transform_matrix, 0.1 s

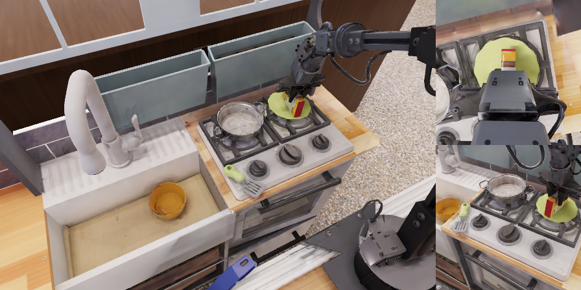R 347 -86 64, 23 -5 -97, -25 -97 -1, 16. Camera 2 283 491, 54 -28 -79, -46 -89 0
matrix: 0.940 -0.250 0.231 0.347 -0.244 -0.968 -0.055 -0.086 0.238 -0.005 -0.971 0.064; gripper: 0.016

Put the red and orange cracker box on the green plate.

matrix: 0.941 -0.250 0.228 0.346 -0.245 -0.968 -0.052 -0.086 0.234 -0.007 -0.972 0.062; gripper: 0.001
